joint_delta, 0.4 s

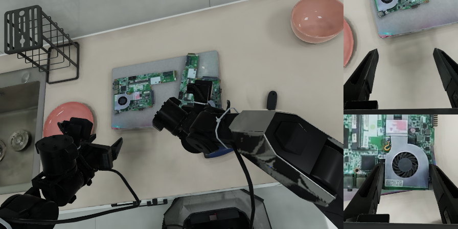R joints 48 133 -93 23 -44 57, 392 -51 56, 62 -20 -76, -31 -95 -1, 51. L joints -24 89 -35 -18 5 -1, 336 205 142, 66 -23 -71, -33 -95 1, 67. Camera 143 -42 720, 36 12 -93, -15 -97 -18

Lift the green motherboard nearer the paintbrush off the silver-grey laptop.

R507537459541474560459 L477552451515502505499
